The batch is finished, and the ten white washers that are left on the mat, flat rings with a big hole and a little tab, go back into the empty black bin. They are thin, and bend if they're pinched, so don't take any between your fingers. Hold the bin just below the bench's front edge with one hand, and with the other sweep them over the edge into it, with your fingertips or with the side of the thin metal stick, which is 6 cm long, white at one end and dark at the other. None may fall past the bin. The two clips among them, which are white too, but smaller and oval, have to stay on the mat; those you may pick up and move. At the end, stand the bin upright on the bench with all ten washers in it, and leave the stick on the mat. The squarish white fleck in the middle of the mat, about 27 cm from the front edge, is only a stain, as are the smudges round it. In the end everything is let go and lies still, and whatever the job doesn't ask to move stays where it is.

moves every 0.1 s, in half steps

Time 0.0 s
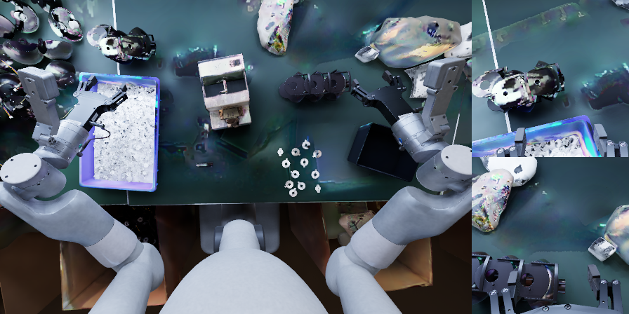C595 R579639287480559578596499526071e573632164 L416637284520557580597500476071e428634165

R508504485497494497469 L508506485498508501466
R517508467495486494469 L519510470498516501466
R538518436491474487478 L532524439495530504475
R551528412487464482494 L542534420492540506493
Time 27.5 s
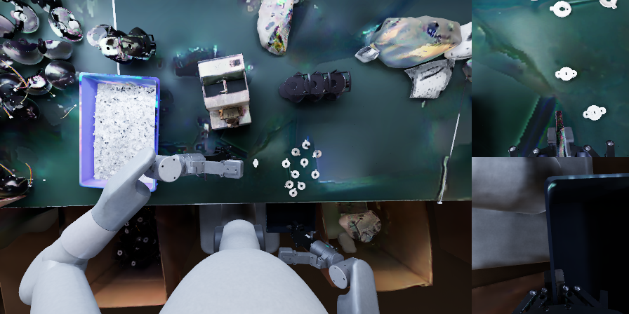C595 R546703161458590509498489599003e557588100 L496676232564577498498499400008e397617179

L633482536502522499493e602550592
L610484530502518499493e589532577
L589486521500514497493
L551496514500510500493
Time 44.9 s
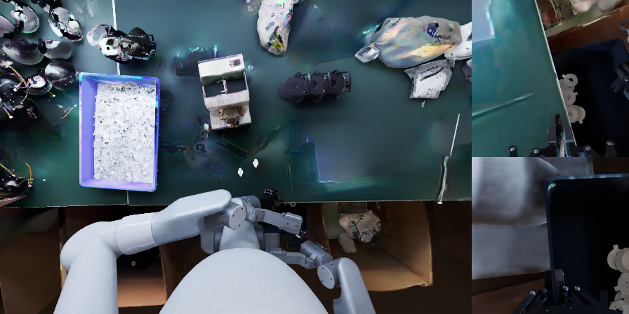C595 R538703161458590509498489599003e569584101 L529678197563577488483498401008e411626184

L420474576506496500493
L446480557
L463488542
L485490523
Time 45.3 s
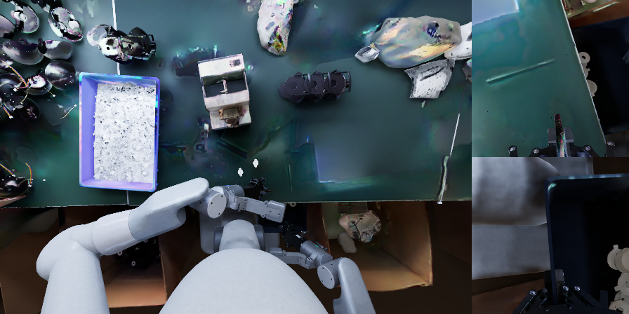C595 R538703161458590509498489599003e569584101 L519675206563577489484499401008e403621185

L495494515
L501494510
L499496508
L499496508
L498496510
L499496508
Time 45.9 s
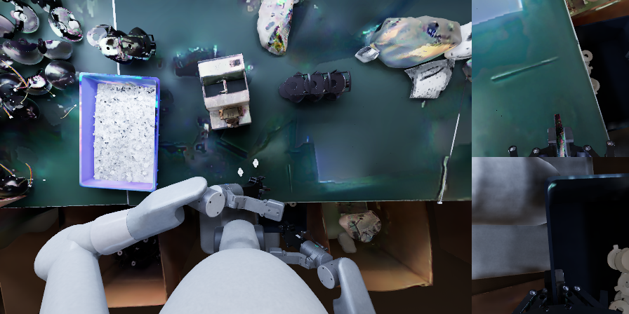C595 R538703161458590509498489599003e569584101 L518674207563577490484500401008e403620185

L500498506
hold
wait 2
R512500477 L501502502
R522502452 L500506503
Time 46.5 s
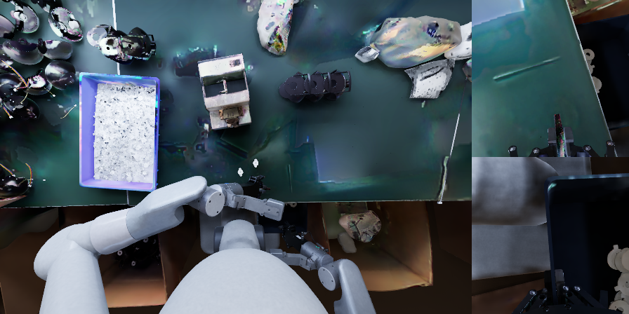C595 R539703159457590510498488599003e570582100 L518674207563577490484500401008e403620186

R549492437 L500508503
R567480440 L500510503
R595456464 L501510504
R612438480 L503512503
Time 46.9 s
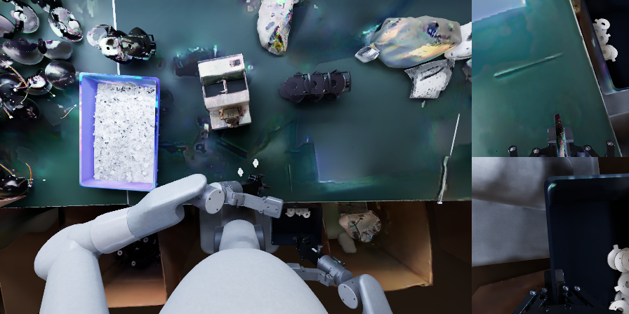C595 R553697152457590510499488599003e574572099 L518676208563577490484500401008e403620186

R624430494e517448501 L503514503
R621430491e486472493 L501514504
R621430497 L503516503
R622432498 L501516502
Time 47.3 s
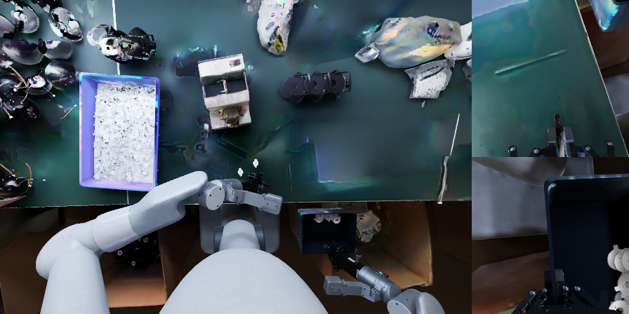C595 R576682152456589509498489599003e576566099 L518679209563577490484500401008e404621186

R624432497e507504502 L501514502
R625432499e519506507 L502514499
R606450544499506496498 L503512497
R584466580499510496498 L502512496
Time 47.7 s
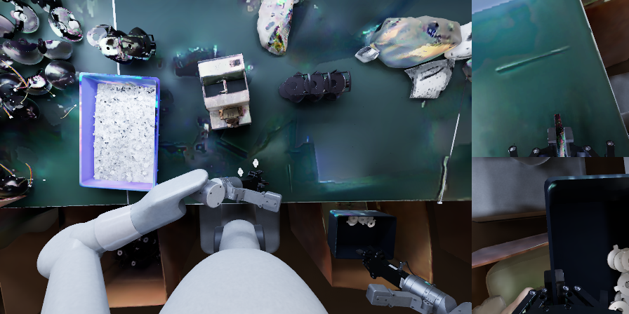C595 R598670157458590511502489599003e582566102 L518681210563577491484501401008e404621186

R552486611499510498498e570540535 L502512496
R536500622499512498498e561562540 L502512493
R525502647504514499498 L502510493
R526502644503514500498 L503510492
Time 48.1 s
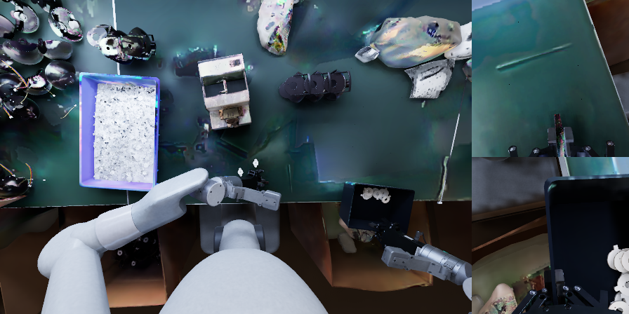C595 R605669182459590514513490599003e595574111 L518682211563577491484501401008e404621186

R523504641503514500498 L502510490
R526504641502514499498 L502510490
R524500642502514499498 L502510490
R524500645502514499498e576504601 L501510489
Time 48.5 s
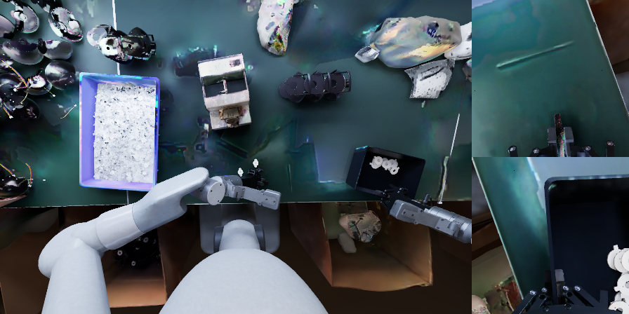C595 R609670209461590519525491596003e609581126 L518683211563577491484501401008e404621186

R519508615503510497498e564488590 L502510487
R518518579500506497498 L502512487
R510526536 L502510487
R507524518 L502510487
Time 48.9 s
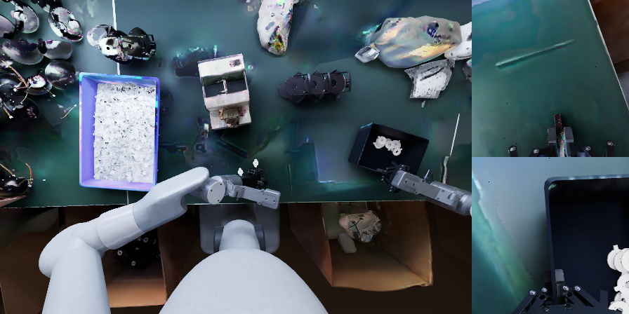C595 R611674222462590521529490595003e617580138 L518684211563577491484502401008e405621186

R504514505 L502508487
R504504505 L502506487
R505500503 L504504486
R504500502 L504504486
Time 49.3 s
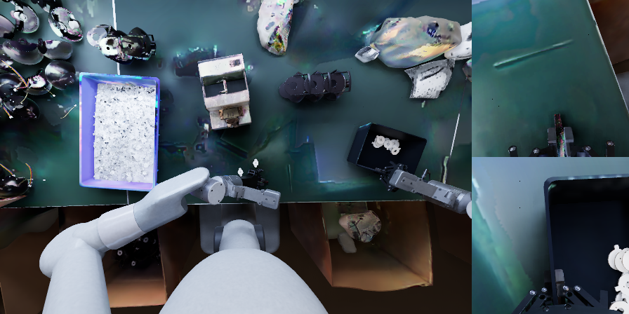C595 R611676222462590521529490595003e618580139 L518685211563577491484501401008e405621186

R504500502 L501504492
R504500502 L500502494
R504500502
hold
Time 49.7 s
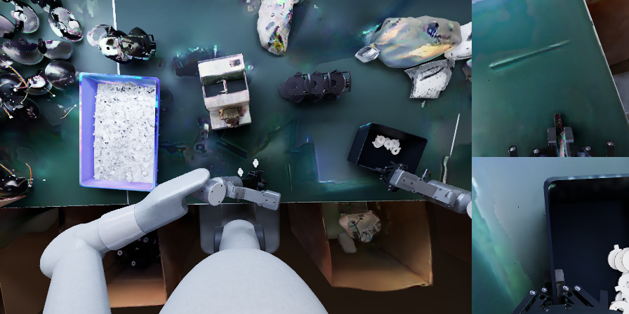C595 R611676223462590521529490595003e618580139 L518685210563577490484501401008e405622185

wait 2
R500500500500500500534 L500498500498500501515
R500500500500500500534 L500496500498500501515
R500500500500500500527 L501494502500500500513
R500500500500500500509 L498496504
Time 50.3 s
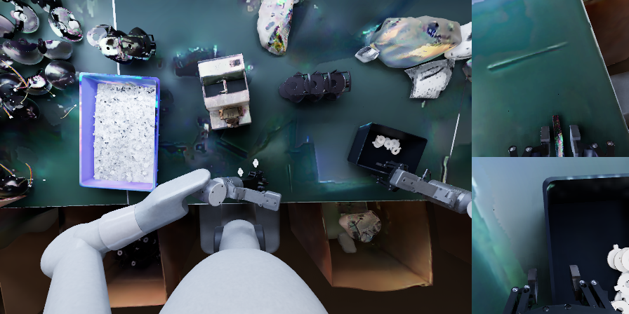C595 R611676223462590521529490595035e618580139 L519685209563577490484500401022e405622185

R503476497 L497474505
R505454496e498480486 L497450505
R505434493e495474478 L488428510
R507424486 L480416517
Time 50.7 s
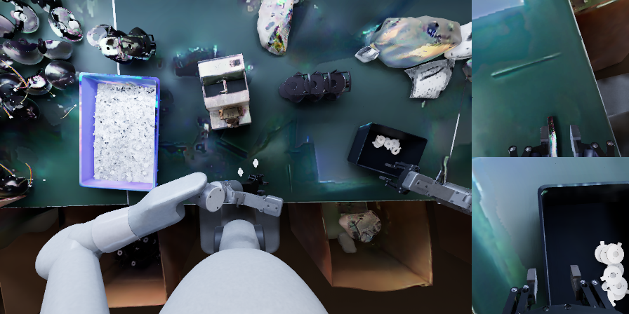C595 R613665223462590522529489595036e617577137 L517675208563577489484498401022e403620186

R505440490 L482432518
R502462493 L487450516
R499484496 L492476512
R497494497 L495490512
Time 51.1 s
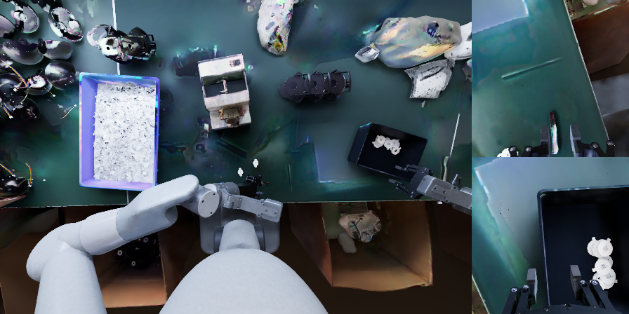C595 R614658222463590522529489595036e616576134 L516667209563577489484499401022e401618187

R496500495 L496496511
R497500497 L496496511
R497500497 L496496511
R497500497 L496496511
L498498507
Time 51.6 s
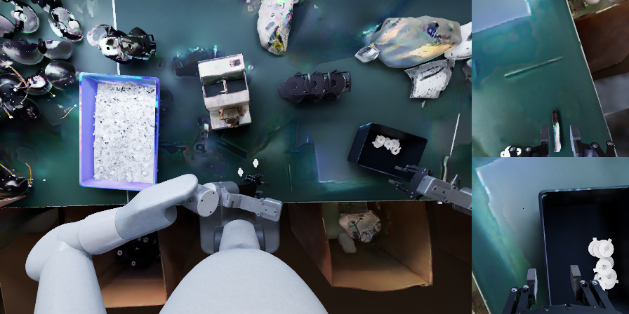C595 R613658222463590521529490595036e616576134 L515667210563577490484500401022e400618187

L498498504
hold
hold
hold
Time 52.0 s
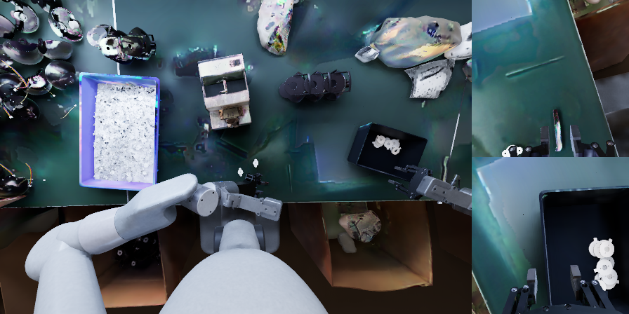C595 R613658222462590521529490595036e616576134 L515666210563577490484500401022e400617188

hold
hold
hold
hold
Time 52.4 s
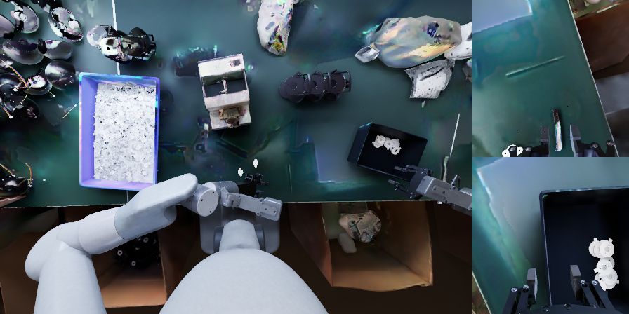C595 R613658222462590521529490595036e616576134 L515666210563577490484500401022e400617188

hold
hold
hold
hold
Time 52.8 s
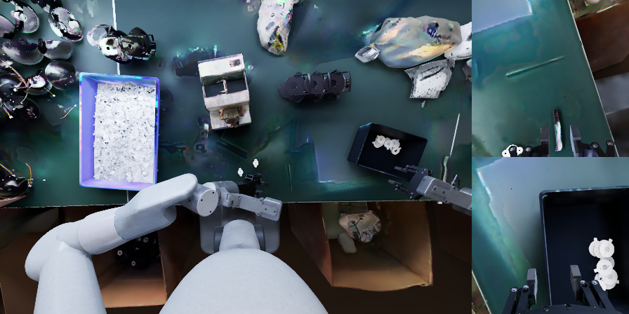C595 R613658222462590521529490595036e616576134 L515666210563577490484500401022e400617188

hold
hold
hold
hold
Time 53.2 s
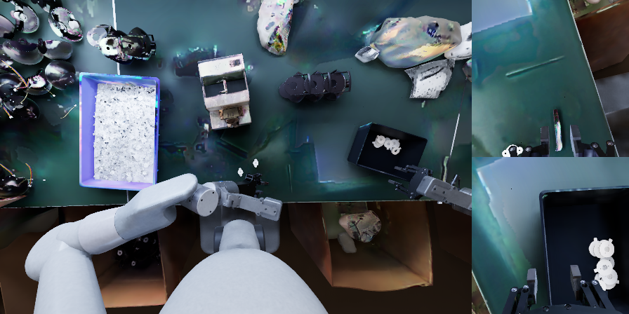C595 R613658222462590521529490595036e616576134 L515666210563577490484500401022e400617188

done
